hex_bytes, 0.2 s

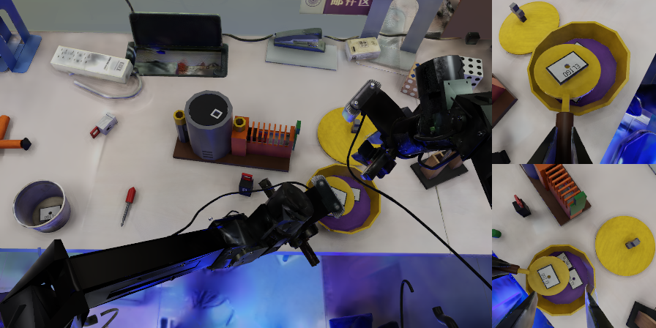R 211 624 367, -38 87 33, 65 -1 76, 42. L 121 737 293, 52 69 49, 51 20 -83, 16. Camera 840, 1 88 47, 100 -1 0

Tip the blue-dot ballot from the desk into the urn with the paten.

8018347C280080080083687480A7B88A26F98F6FFF
